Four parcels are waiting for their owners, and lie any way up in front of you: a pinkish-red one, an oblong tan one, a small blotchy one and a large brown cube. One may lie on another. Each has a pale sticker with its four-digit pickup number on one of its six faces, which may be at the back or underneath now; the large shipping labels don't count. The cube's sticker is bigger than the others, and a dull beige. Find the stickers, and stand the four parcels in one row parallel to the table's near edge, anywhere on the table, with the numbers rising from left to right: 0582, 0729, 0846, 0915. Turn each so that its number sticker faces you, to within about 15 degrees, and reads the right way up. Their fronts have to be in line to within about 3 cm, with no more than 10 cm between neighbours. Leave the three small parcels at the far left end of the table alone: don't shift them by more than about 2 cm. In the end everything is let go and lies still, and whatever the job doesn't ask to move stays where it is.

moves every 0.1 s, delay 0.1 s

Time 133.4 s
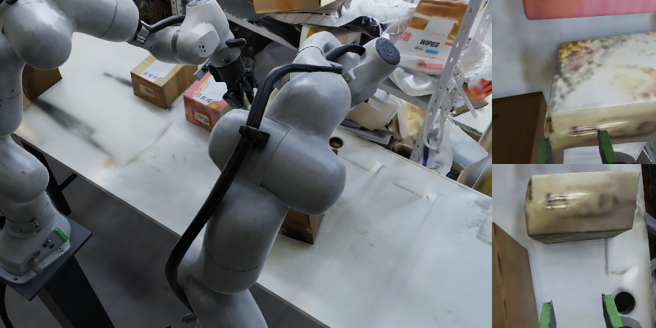C553 R546759488467589532549487586046e509659370 L503776509538590480547500588045e390666461

R514492468497498499510 L496496479500499498510
R513495467496499499510 L495496478500499499510
R514499467496499499507 L495496476499499499508
R514501468497498499506 L495499477499499498507
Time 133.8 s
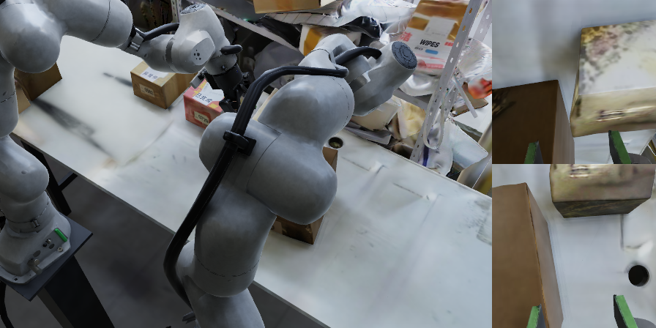C553 R552756475467591527547491588060e506657366 L502774500539590480546500589059e388663456

R514503467497498499506 L496502478499499498507
R514505467497498499506 L496503477
R512510469497498499500 L496503478500499498500
R512516472497499499500 L496504478
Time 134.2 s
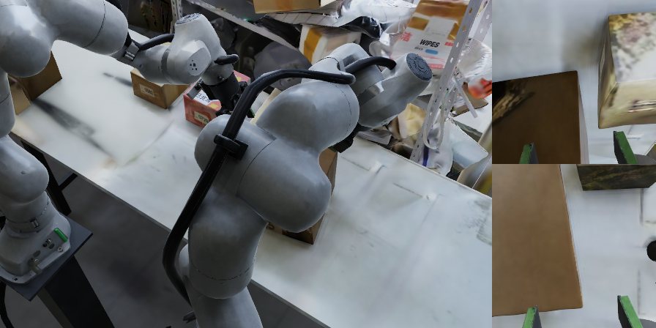C553 R558758461468592522545494589066e504656363 L500775491541589479545500589066e386660451

R512519472497499499500 L494507477499499498500
R512519476497499499500 L496505479
R509517481 L497504484
R507516486499499500500 L497504486500500499500
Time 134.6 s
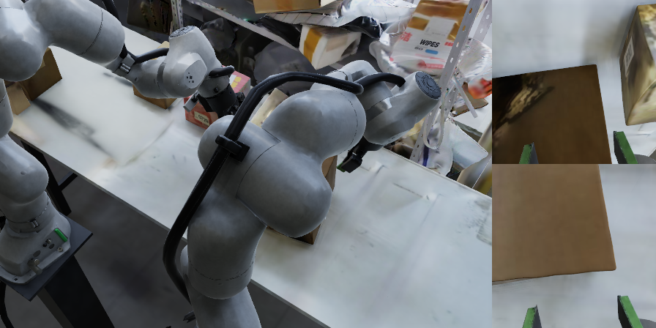C553 R563765451468593517544498590066e505656362 L499777482543588479544500590066e384659448

R506513489 L498503488
R504507493 L497502494
R503506495499499499500 L498501495
R503506495 L499501495500499499500
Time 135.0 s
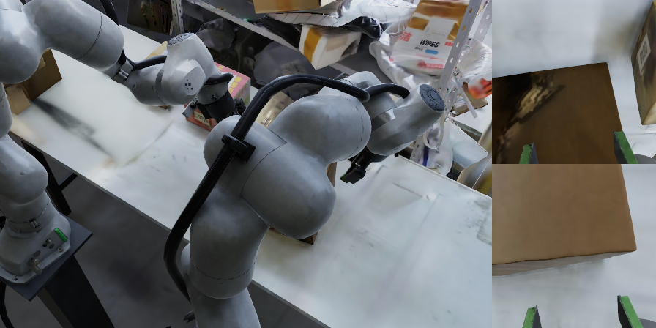C553 R565769446468593516543499590066e506656362 L498778478544587479544500590066e384658446

R504507494 L498502493
R504506494 L498502494
R503505495 L498501495
R502505496499500500500 L499501496
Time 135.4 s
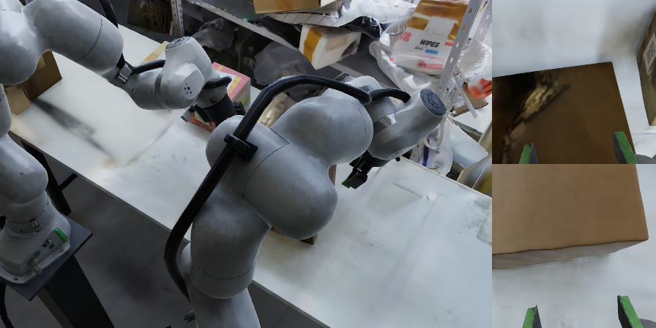C553 R566772444468594515542500591066e507656362 L498779476545587479543500590066e384658445

R503506495 L499501494499500499500
R503504496 L498501496
R502502499 L499500498
hold
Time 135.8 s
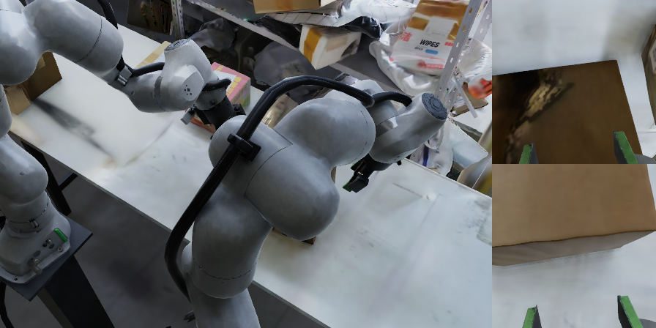C553 R567773442468594514543501590066e508657362 L498780475545586478543500590066e384658445

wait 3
R498511501 L501510499
R496521501 L502520498
R490529504 L510528495
R485528507 L516526493
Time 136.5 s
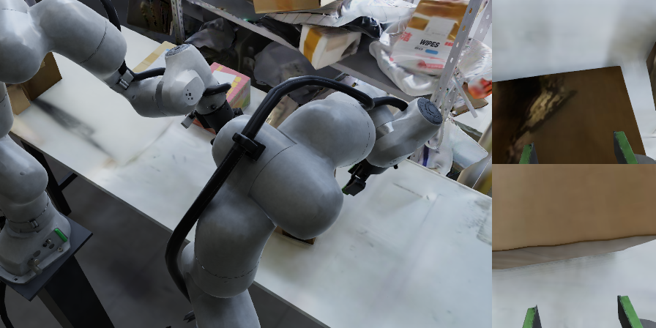C553 R565779443468594514542501591066e509657363 L498785474545587478543500590066e386659447

R482519509 L520516491
R483512509 L518509492
R487505507 L515502494
R489502506 L512501495
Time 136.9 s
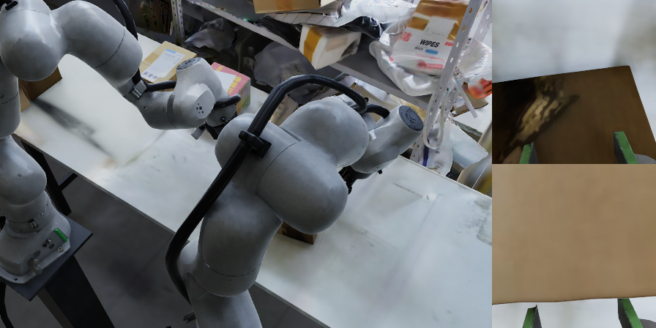C553 R559787446468594514542501591066e511658365 L505791470546586478543500590066e393664452

R492501504 L508501498
R494499502 L506501499
R490500504 L510500496
R485500506 L515499494
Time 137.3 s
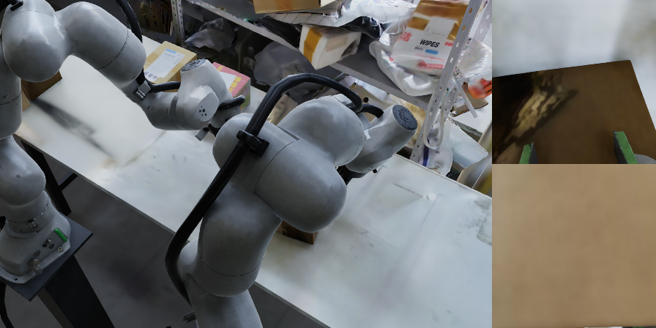C553 R557787447469594514543500590066e510658365 L507791470545587479543500590066e394664452

R492493505 L521492494500502499500
R498487504500501501500 L528485494500503499500
R507488509500503502500 L538485501499504499500
R512493514500503503500 L543489507499504499500
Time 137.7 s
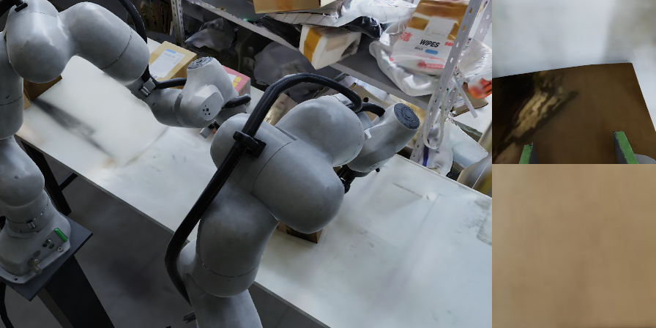C553 R561785447472595515545499589066e510658365 L511790471544587479545499589066e396666453

R506500516500502504500 L536495506499503498500
R506500518500501504500 L536495507499502498500
R507497521500501503500 L536492509499502498500
R510496524 L539493513499502499500
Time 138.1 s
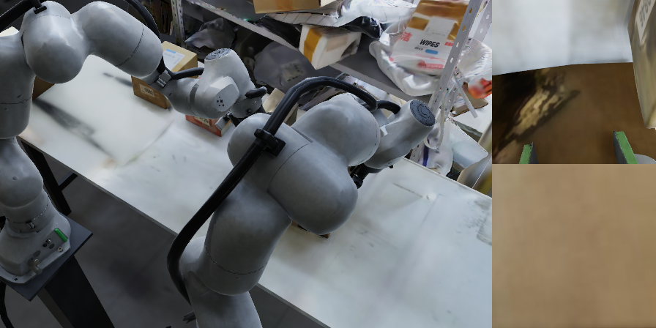C553 R570785451472595517549499587066e516661366 L522789476543587477549499587066e402671457

R510499525500501503500 L538495513499502499500
R509499526499501503500 L538494514499502498500
R506497525 L535494512499502498500
R507497526500501503500 L535494513
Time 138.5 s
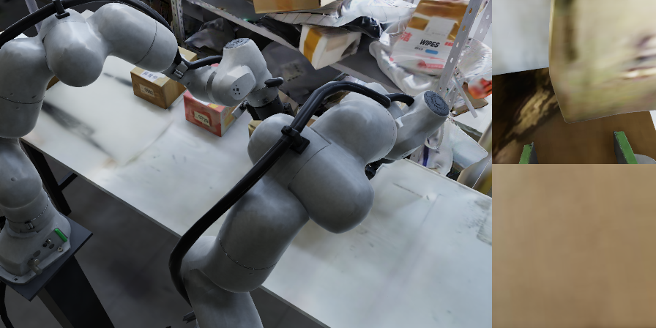C553 R579785458473595517551499586066e524666370 L532789485542587475551500586066e408679462

R508498527 L536493514499502498500
R504497524 L532494510
R503498525500500504500 L531495511
R506497526500500503500 L533494512500501498500
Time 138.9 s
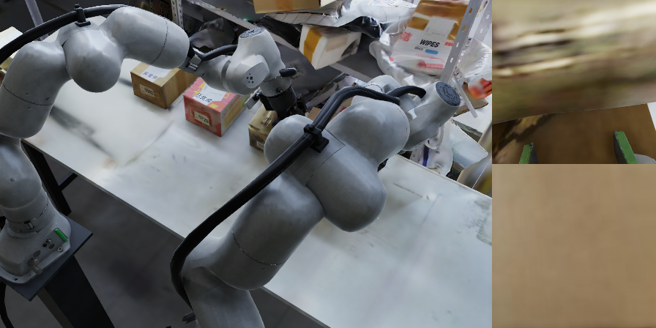C553 R587785465473595518553499585066e531672374 L541789494541587474553500585066e414688466

R501496522 L528493507
R499498521 L526495505
R498497520500500503500 L525494505499501498500
R499498521 L526494506
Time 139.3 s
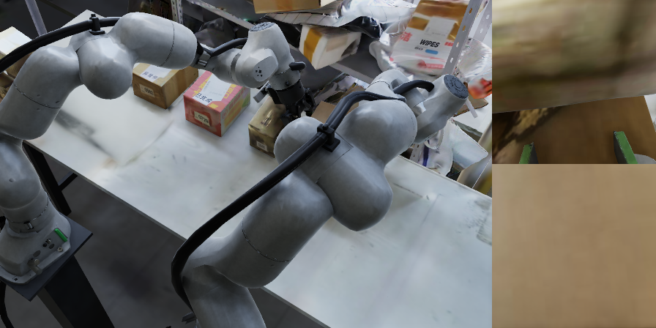C553 R593785471473595518554499584066e535677378 L547789500541587474554500584066e418695469

R497500519501500503500 L523497503
R495500516 L520498499
R495500516 L520498499
R491500514 L517498497499501498500
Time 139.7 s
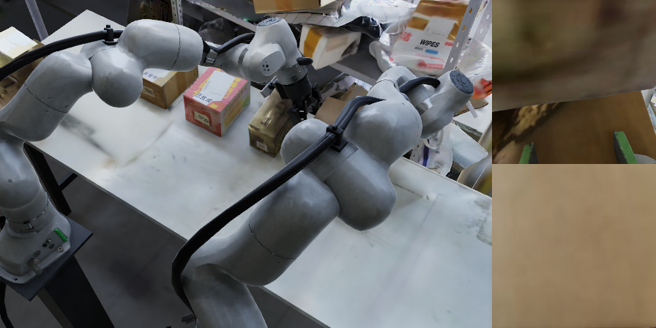C553 R598786475473595518555499584066e538681381 L552790505541587473555500584066e421703470

R491499512 L514498497
R492499511 L513498497
R494500510 L511499497
R495501509 L510500498
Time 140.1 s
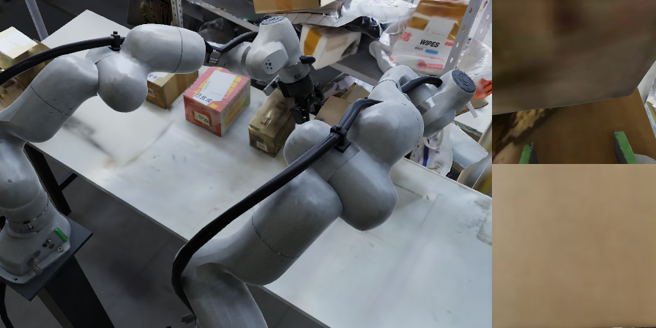C553 R599786477473595518555500584066e540684382 L554791507541587473555500583066e423708471

R496502509 L509501499
R496503508 L508501498
R495502507 L507500496
R494501506 L506500495
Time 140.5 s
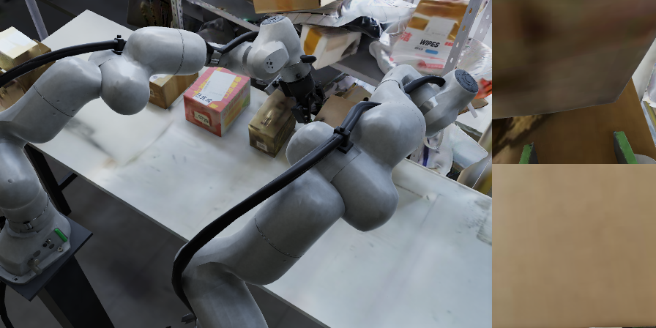C553 R600787478472594518555500584066e541686383 L555791508541587472555500583066e424711472

R493500505 L505500495
R493500505 L505500495
R493500505 L505500495
R493500505 L505500495
R493500505 L505500495
R493500505 L505500495
R493500505 L505500495
R493500505 L505500495
R493500505 L505500495
R493500505 L505500495
R493500505 L505500495
R496500503 L502500497
R499500501 L500500499
R505496497 L494498502
R510492494 L488495506
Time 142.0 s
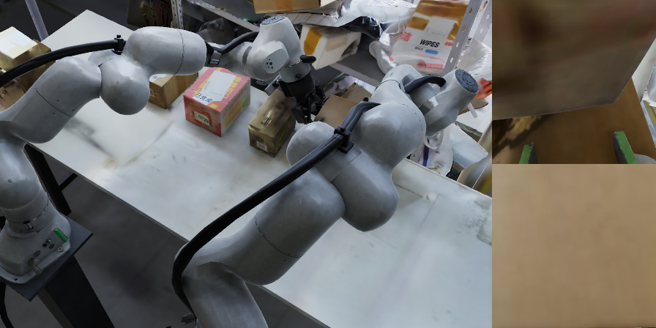C553 R601787478472594518554500584066e541686383 L555791509542586472555500583066e423709472

R511483493 L488487506
R506477496 L493480503
R500476499 L498480498
R499479500 L498483499
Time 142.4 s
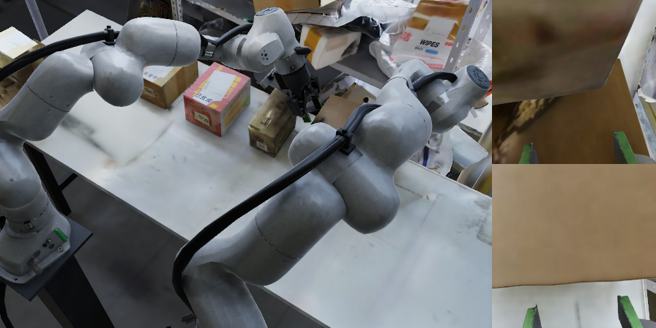C553 R604781476471594518554500584066e541686382 L551785511543586472556499583066e421704472

R501479498 L497483501
R503476498 L495479502
R504467496500501501508 L493470503500500501508
R505463495500501501508 L492466504500500501507
